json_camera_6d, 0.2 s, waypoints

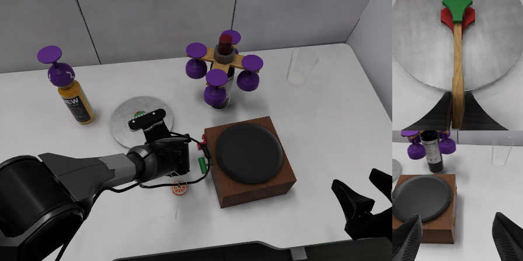R 258 84 471, -28 -49 82, 96 -21 20, 62. L -100 41 742, -26 -1 97, 89 -39 23, 11. Camera 694, 0 -51 -86
{"right": {"position": [0.258, 0.084, 0.471], "rotation": [-0.073, -0.845, -0.530, 0.957, -0.209, 0.203], "gripper": 0.062}, "left": {"position": [-0.100, 0.041, 0.742], "rotation": [-0.380, -0.919, -0.108, 0.889, -0.395, 0.231], "gripper": 0.011}}

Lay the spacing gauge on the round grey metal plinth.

{"right": {"position": [0.242, 0.051, 0.484], "rotation": [-0.041, -0.848, -0.529, 0.944, -0.207, 0.257], "gripper": 0.062}, "left": {"position": [-0.100, 0.043, 0.743], "rotation": [-0.379, -0.920, -0.103, 0.890, -0.393, 0.233], "gripper": 0.000}}
